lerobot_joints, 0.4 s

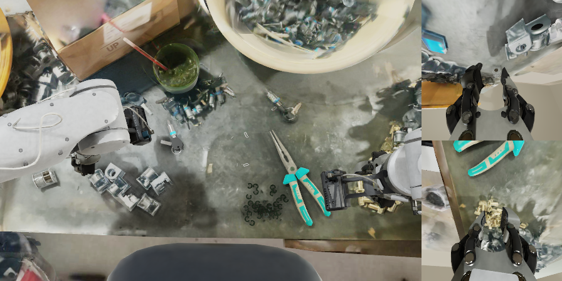R joints -45 -22 31 -109 -45 -57 60, 319 -290 56, -2 14 -99, 99 16 0, 33. L joints 10 -50 12 -96 22 -11 -86, 343 254 57, -11 32 -94, -95 -31 0, 37. Camera 193 -2 1144, 17 1 -98, 5 -100 0
{"right_j1.pos": -45.4, "right_j2.pos": -21.6, "right_j3.pos": 31.3, "right_j4.pos": -109.4, "right_j5.pos": -44.8, "right_j6.pos": -57.1, "right_j7.pos": 59.9, "right_grip.pos": 27, "left_j1.pos": 9.6, "left_j2.pos": -49.9, "left_j3.pos": 11.6, "left_j4.pos": -96.0, "left_j5.pos": 21.6, "left_j6.pos": -11.0, "left_j7.pos": -86.3, "left_grip.pos": 31}

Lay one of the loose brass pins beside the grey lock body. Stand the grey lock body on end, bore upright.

{"right_j1.pos": -45.4, "right_j2.pos": -21.6, "right_j3.pos": 31.3, "right_j4.pos": -109.4, "right_j5.pos": -44.8, "right_j6.pos": -57.1, "right_j7.pos": 59.9, "right_grip.pos": 27, "left_j1.pos": 5.3, "left_j2.pos": -38.1, "left_j3.pos": 19.0, "left_j4.pos": -103.5, "left_j5.pos": 20.7, "left_j6.pos": -8.8, "left_j7.pos": -81.2, "left_grip.pos": 30}
